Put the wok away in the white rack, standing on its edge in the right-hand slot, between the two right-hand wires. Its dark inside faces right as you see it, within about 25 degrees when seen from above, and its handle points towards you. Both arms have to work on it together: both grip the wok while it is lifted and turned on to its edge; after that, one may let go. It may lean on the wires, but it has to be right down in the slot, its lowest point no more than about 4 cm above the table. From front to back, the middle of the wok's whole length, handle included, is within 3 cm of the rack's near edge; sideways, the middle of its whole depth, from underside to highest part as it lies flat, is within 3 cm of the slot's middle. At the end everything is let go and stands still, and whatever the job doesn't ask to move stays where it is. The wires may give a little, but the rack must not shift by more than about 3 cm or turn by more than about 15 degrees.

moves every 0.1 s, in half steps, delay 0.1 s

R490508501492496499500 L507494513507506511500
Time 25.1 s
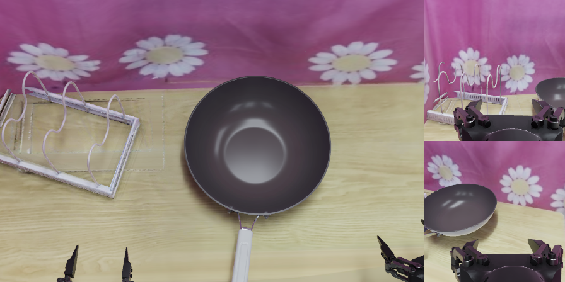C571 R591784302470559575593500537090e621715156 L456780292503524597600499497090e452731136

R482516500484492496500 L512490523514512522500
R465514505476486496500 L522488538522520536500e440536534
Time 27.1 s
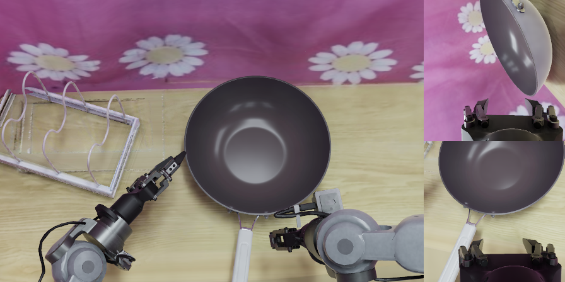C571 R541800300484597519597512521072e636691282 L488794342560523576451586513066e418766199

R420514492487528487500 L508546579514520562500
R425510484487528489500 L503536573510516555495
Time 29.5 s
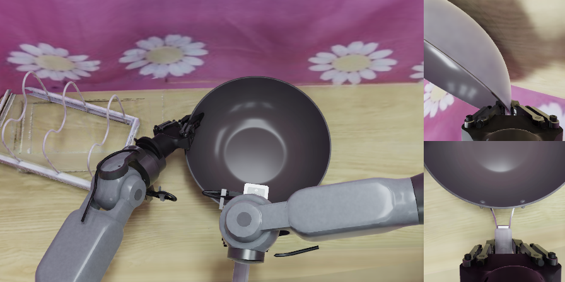C571 R521815298500600507599501489030e606713302 L499818372554548569417545533009e425768237

R500500500500500500471 L504496498502502498493
R500500500500500500471 L504496498502502498493
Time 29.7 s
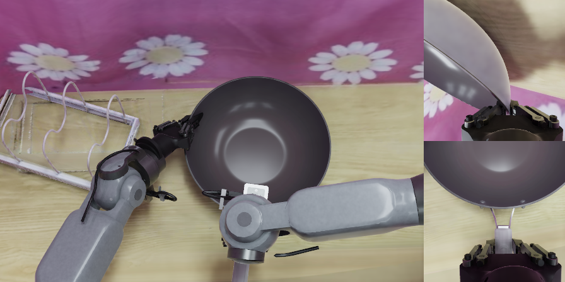C571 R521816298500600507599501489030e606713302 L499818372554549569417545533008e425768237

L502496498500500500493
L502496500
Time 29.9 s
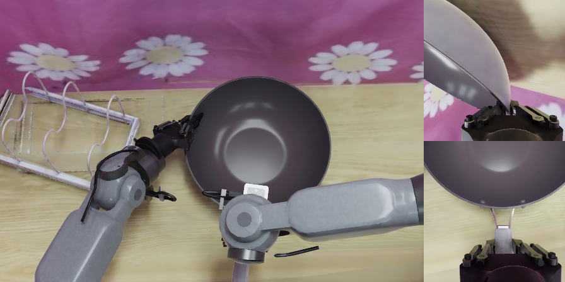C571 R521816298500600507599501489030e606713302 L499818372554548569417545533008e425768237

L504496500
L502496500
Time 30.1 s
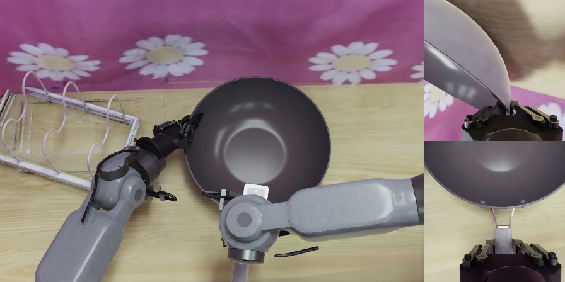C571 R521816298500600507599501489030e606713302 L499818372554549569417545533008e425768237

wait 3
R496492504500502504490 L505486507502502504493
R493484507501506508490 L507474513501506510493
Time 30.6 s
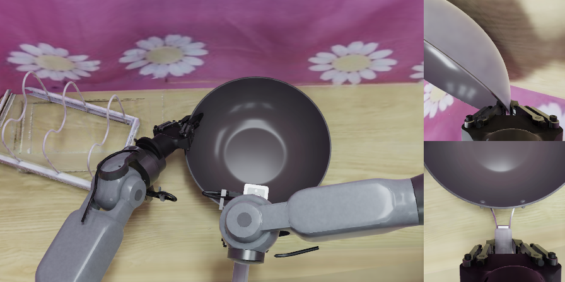C571 R521815298500600506599501489030e606713302 L499818372554549569417545533008e425768238

R488472517502510516490 L512452523502510516493
R484462522504512522490 L515436532504512519493
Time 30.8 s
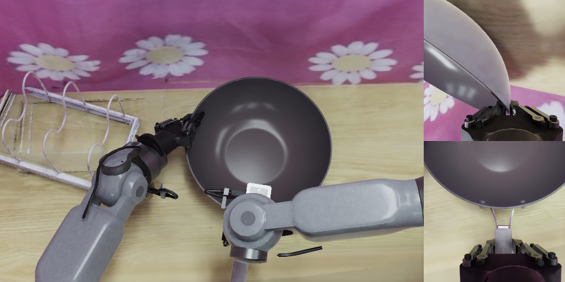C571 R520814298496600506599505487030e608713301 L500817372553552567416541535008e424767240

R481454530505516527490e564510460 L520420540508514525493
R478448536505518531490e567518453 L524412545509516529493
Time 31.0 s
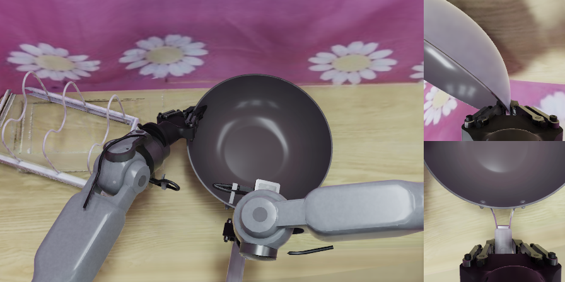C571 R518810299488599507598513482030e614713298 L501811375552557564415534539008e424765245

R474448538505520533490 L526412545509518529493e485442585
R474448538505520533490 L530416543507518529493e487432591
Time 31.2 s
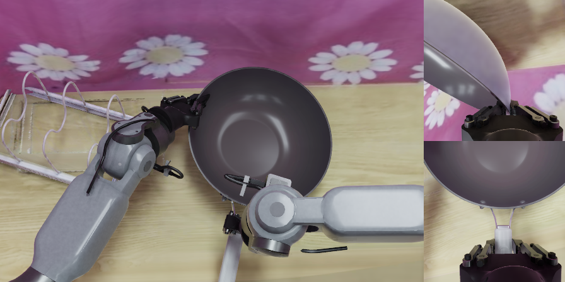C571 R515806302478597510594524477030e620715293 L503804379549561562414524545008e423760252

R472450535505518533490e552524447 L524422541507516531493
R472452537507518533490e548532445 L522426538507516531493
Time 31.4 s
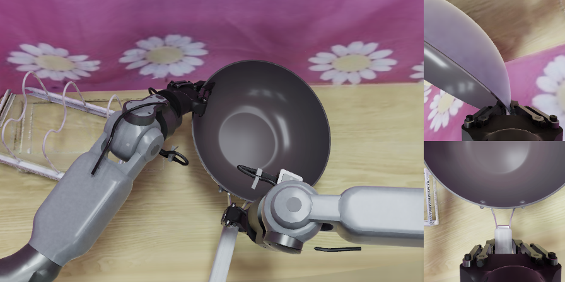C571 R512801305467594512589535471030e625716289 L505797382546566560415513551008e422754261

R469454533507518533490 L521430532507516531493e485400585
R467452531507516533490 L515430530509516531493e475368588
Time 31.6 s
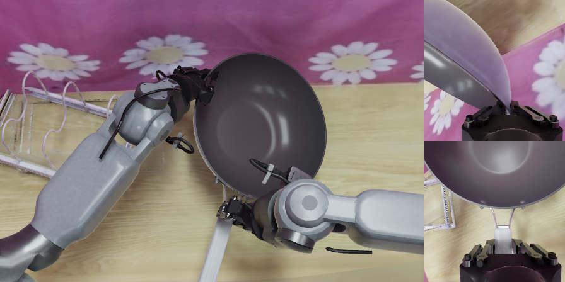C571 R509796308458589516583545466030e630719284 L508791385542570558417503556008e422746269

R459450528507514535490 L501430526511514533493
R457450526509514535490e520536458 L492432523511512533493
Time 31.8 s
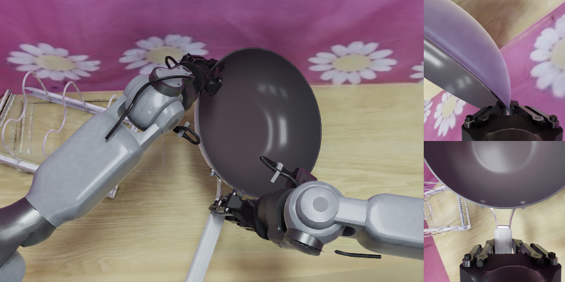C571 R505792310448583520575555463031e633720280 L510784387537573557421493561008e419733278

R450444519511514533490e512544461 L480428514510510535493e489348551
R444440514510512535490 L473420509512508535493e492340539
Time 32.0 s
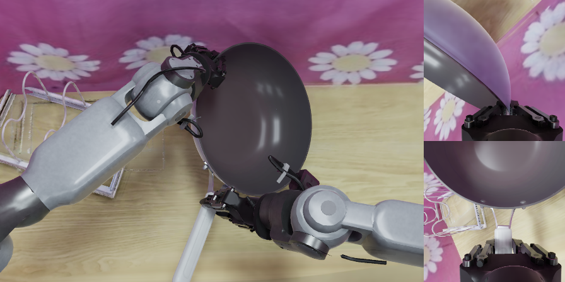C571 R500787311440576524566565462031e634723276 L509779388531576557425482564008e418719283

R437436506512508535490 L460412502516506536493
R434434501513506533490 L454410495516506536493
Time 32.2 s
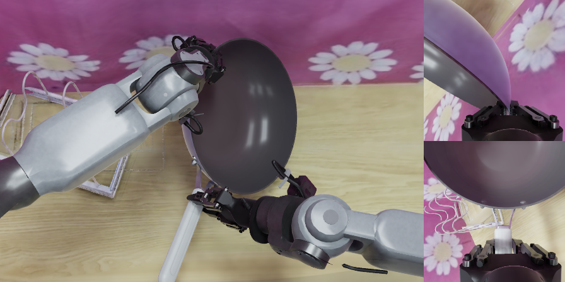C571 R493781312431567529556574462031e635727274 L506771388523577559430471565008e417703287

R428430493513504533490e481550486 L445408486515504534493e499346492
R427428489515502534490e475556487 L437402486517500532493
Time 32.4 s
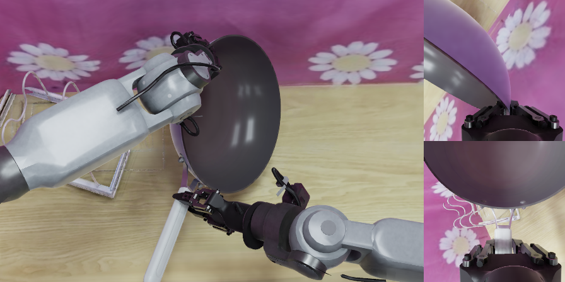C571 R486775311425557533546581465031e634730272 L501764386515577562436460565008e417689287

R425428484513502531490 L436402479517498530493
R428430481513500527490 L436406477515498528493e504372460
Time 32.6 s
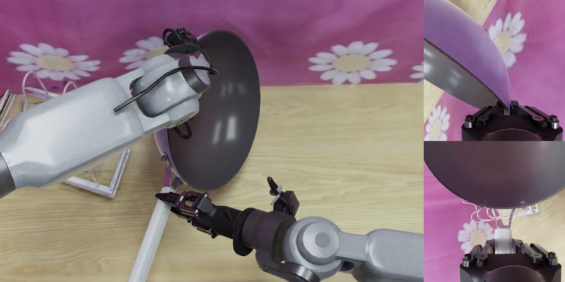C571 R479768309419547535537588469030e631736271 L495755383507575566441450563008e417675285

R426430480513498525490 L432408477515498526493e505378450
R428432479513496525490 L430408477517496526493
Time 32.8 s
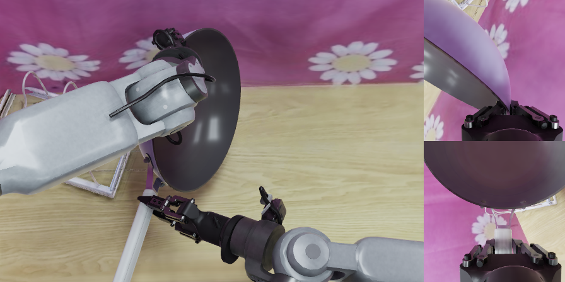C571 R472762306415538537529592473030e627740272 L489747380500572569445442560008e417663281

R426434476512496525490 L426412472516494524493
R428436475512496523490 L426414472514494522494e507408434
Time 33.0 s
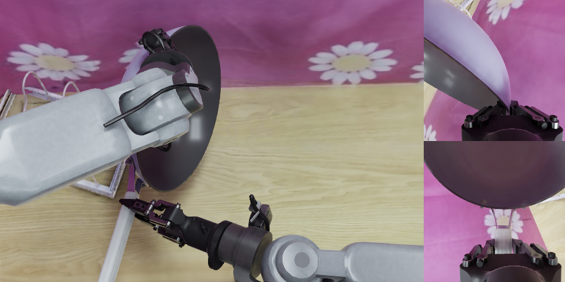C571 R464756303411529536521595477030e623743274 L482739377492569572450435557008e418653276

R426438474514494524490 L422414474516492522494e509410431
R426440476514494524490 L422414474516492522494
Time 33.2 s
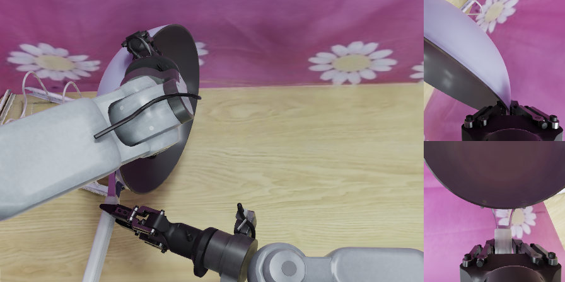C571 R457750300409520535514597481030e617747275 L474732373486565574454429553008e418644269

R426444474512494521490 L420420472516492520494
R424446472512492521490 L416424471516490520494e505438426
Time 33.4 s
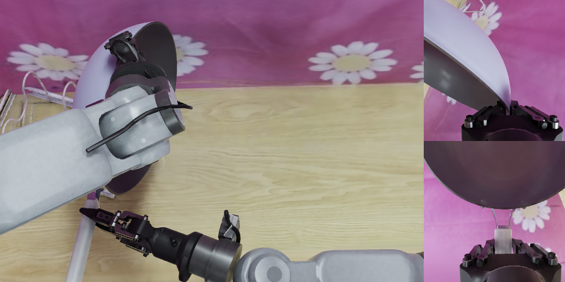C571 R450745297407512534508599486030e611751277 L467725370479561577458424549007e418637263

R422454474512490521490 L412430471516490520494e511442429
R422458474512490521490e429534505 L410432471516490520494
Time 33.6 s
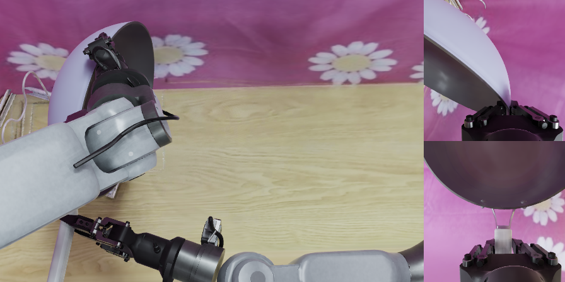C571 R442741294405505531502599490031e605754278 L458719366473556578462419544006e418632256

R430470479510492519490e436528501 L416444475514488518495
R437478484508492519490 L424456480513488515495e515468455
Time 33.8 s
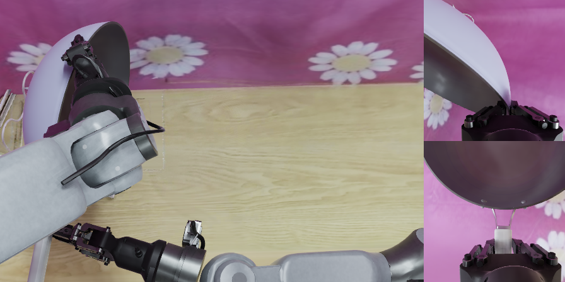C571 R435738291404497527495600494031e598757279 L449714362466551579465415540006e419628250

R455488491509494513490 L443468488511492511495e530464467
R466492497507496509490 L454470493511494511495
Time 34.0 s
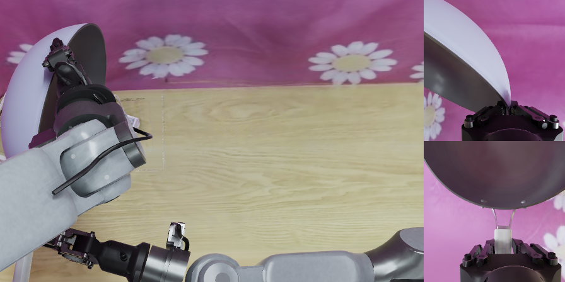C571 R429737288403491523490599496031e594759279 L443712360462547579468413536006e420626246

R482492500503500506490 L474476501507496507495
R495488506 L491480507506498503495e511490493
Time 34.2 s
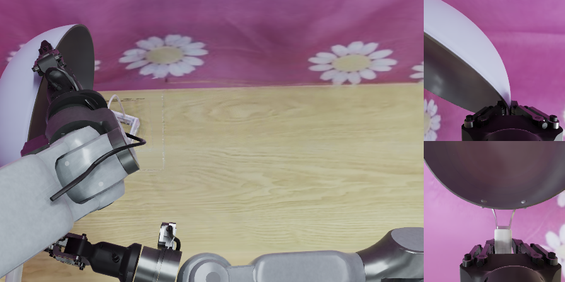C571 R426738287403489521489599498031e591759279 L439712359459545579470411535006e421624244

R501486508 L497478510e511490493
R501486508 L495478510506500503495
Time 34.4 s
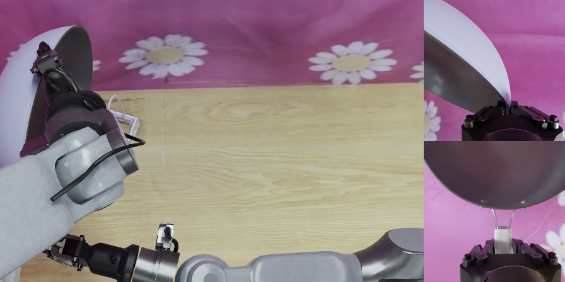C571 R426738287403489521488599498031e591760279 L439712358459545579469411535006e422623244

R501486508 L495478510506500503495
R501486508 L495478510506500503495
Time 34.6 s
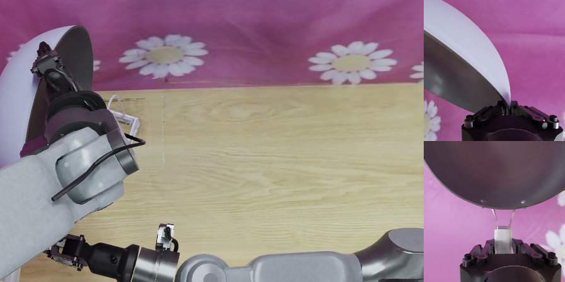C571 R426738287403489521488599498031e591760279 L439712358459545579469411535006e423623244

R501486508 L495478510506500503495
R501486508 L497478510506500503495
R503500514 L499490514506500503495
R504516519 L500504518508500503495
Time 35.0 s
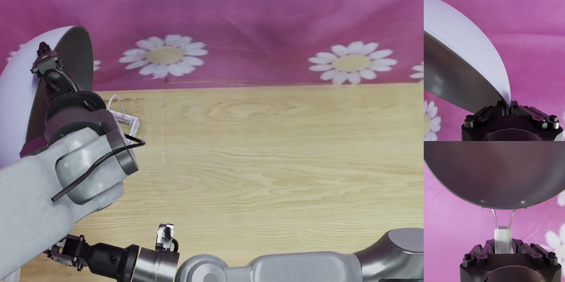C571 R426739287403489521488599498031e591760279 L439712358459545579470411535006e423623245

R508540523504502504490 L504526522508500503495e548494541
R509558527506502505490 L506542523508500503495e563496557
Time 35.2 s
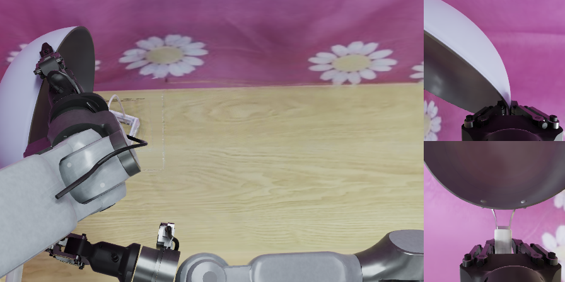C571 R426742289403489521488599498031e592760278 L440715359459544580470411534006e425623248

R513564525506502505490 L510546523509500507495
R516566524506504505490 L512548521509500507495
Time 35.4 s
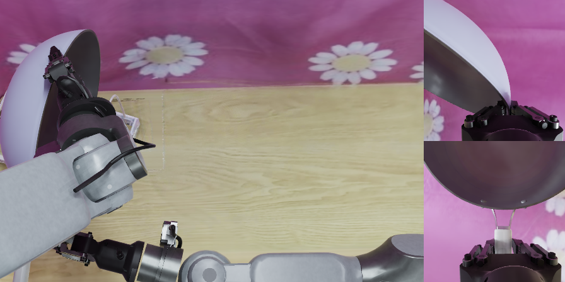C571 R427749290403487521487599500031e593761276 L441721361459543581470410532006e431624254

R520564524505504507490 L518548522509500507495
R522562524505502507490 L520546520509500507495
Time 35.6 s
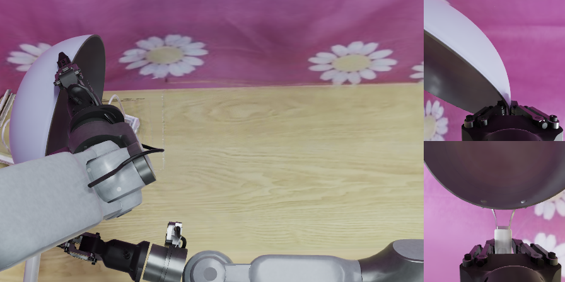C571 R428757292403486521486599502031e594762274 L443728362458540581472409531006e434627262

R522562524505502507490 L520548520508500505495
R520562524505502507490 L518548522508500505495
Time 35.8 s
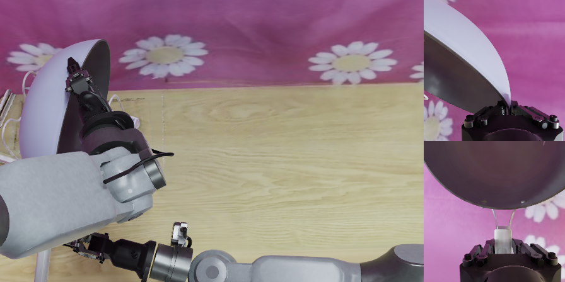C571 R431765293404484521484599504031e595763272 L445735363457539582473408529006e437632269

R516564524 L512550521508500503495e492568559
R512564523504502502490 L506550523508498503495e480574554
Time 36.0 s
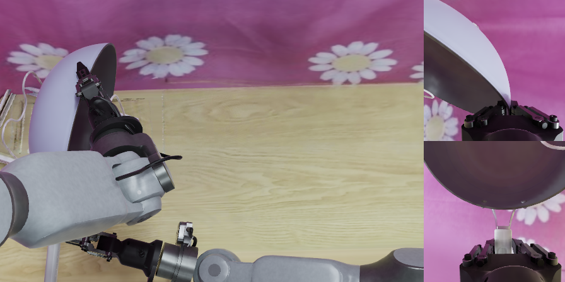C571 R432772295404482521483598505031e595764270 L447741364457537582474408528006e438638276

R508566523504500498490 L496552524508496499495
R504566524502500496490 L491550525508498497495
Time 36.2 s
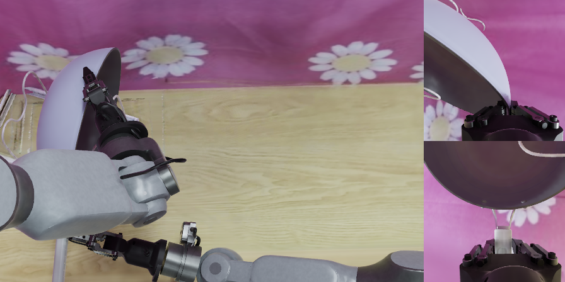C571 R434780296404482520483598506031e595765270 L448748365457537582474407527006e436645281

R498552524501502492490 L479542524507500493495
R492542519501502490490 L472532521505500488495e449544503
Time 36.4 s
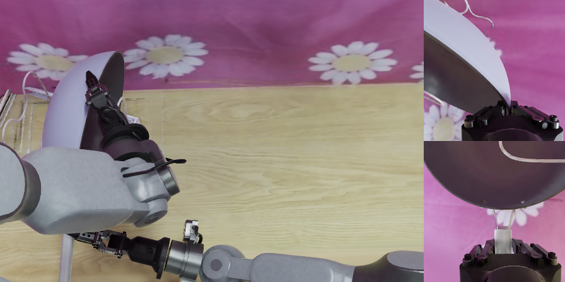C571 R434788298403485519486599506031e593765270 L447755366458537583471408527006e435651284

R492526515501502490490 L468518519505498488495e442532492
R493514513501502490490 L472508517503498490495
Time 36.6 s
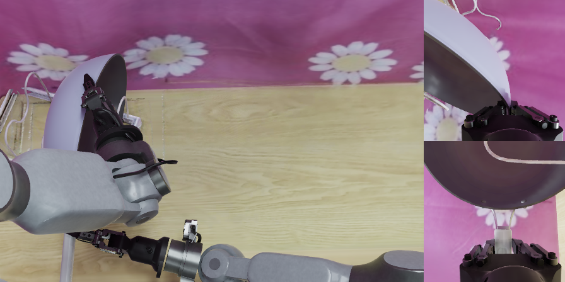C571 R433793299403490520491599506031e592766270 L445759367460539583467409526006e431654285

R493506507501502492490 L480506514503500492495
R496506504 L487506511503500494495
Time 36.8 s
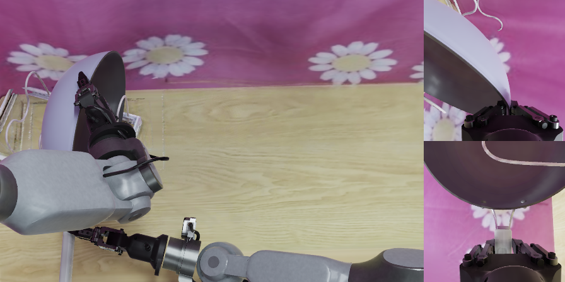C571 R432793300402492521494600507031e592765271 L443759369461539583464410525006e427656283

R498504500 L491504507
R500504500 L493504505
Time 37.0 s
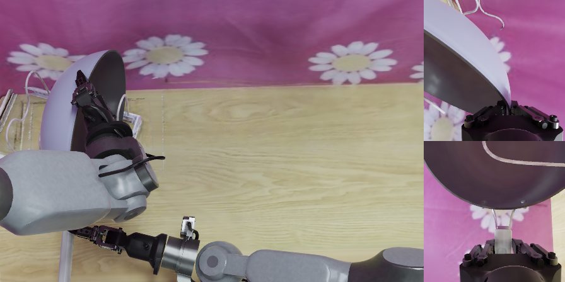C571 R432794301403493521495600507031e592765271 L442759369462539584462411525006e426656283

R500504498 L494504503
R500504498 L494504503
R500504498 L494504503
L494504503
L494504503
L494504503
L494504503
R500502498498500498524 L494504503500500500531
R500502498498500498524 L494504503500500500531
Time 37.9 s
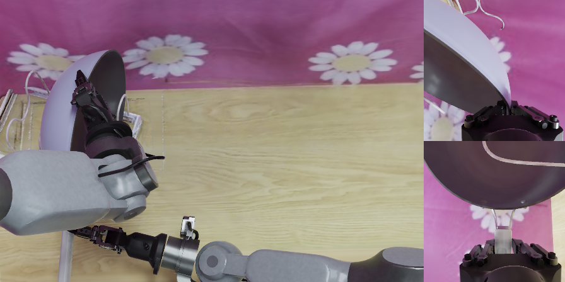C571 R432794301402493521495600507032e592765271 L442760369462540583462411525009e426656283

R500500498500498500520 L493500505502498500523
R500494504500500502506 L495492508504498502507
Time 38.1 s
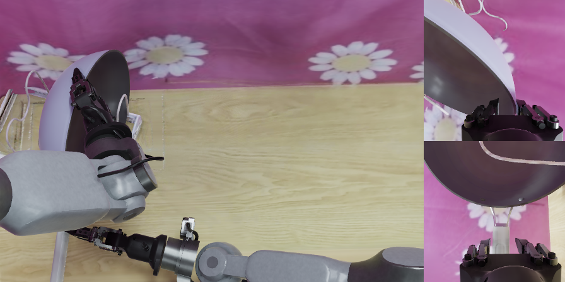C571 R432795300402494521496600507050e592765271 L442761369462541583462411526032e426656283

R499496506 L495494506
R500496502 L500496504
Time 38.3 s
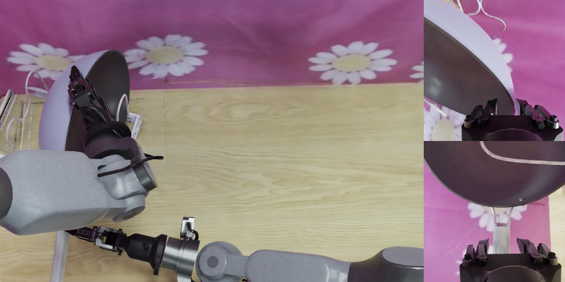C571 R432795300402494521496600507052e592765271 L441761369461540583462411525036e426657283

L500496504
hold
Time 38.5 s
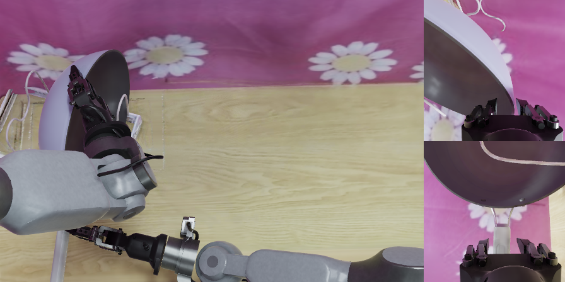C571 R432795300402494521495600507052e592765271 L441761369461540583462411525036e426657283

R522500496500500500512 L514488485500500500520
R543502490500500500512 L527480471500500500520
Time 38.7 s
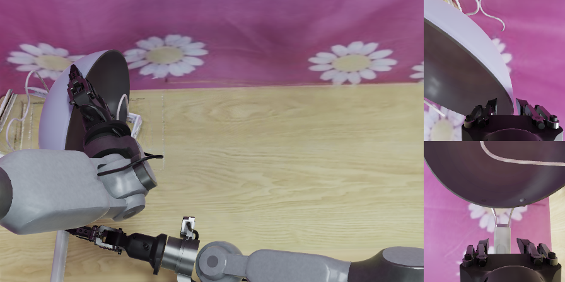C571 R433794300402494521495600507054e593765271 L441760369461540583462411525039e426656283

R574508485500500498508 L549468453500502500513
R595512479 L558462442
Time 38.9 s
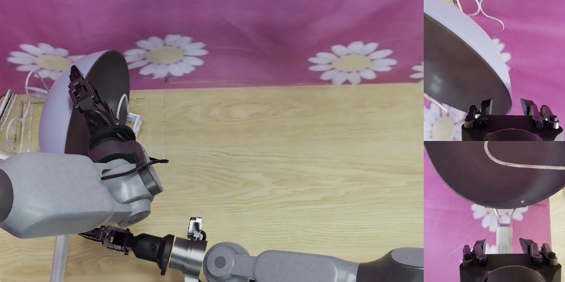C571 R438793300402494521495600507063e597763270 L444757365460539583462411524054e427655283

R590514481 L558464444
R578516484 L549470453
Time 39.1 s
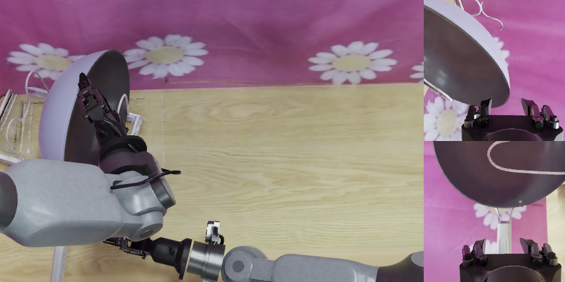C571 R447794298402494521495600507063e604761269 L450753360460539583462411524055e428652282

R544510486 L527484475
R517508492 L511496491
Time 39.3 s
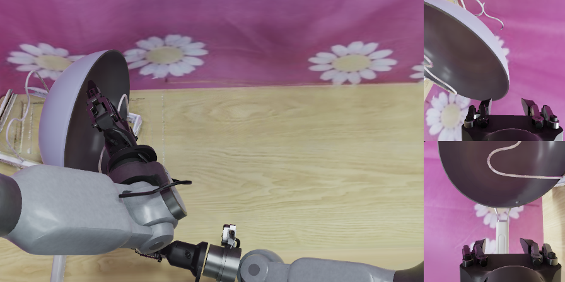C571 R453795297402494521496600507063e610759267 L454751356461539583462411525055e429650281

R501502494
R499502494
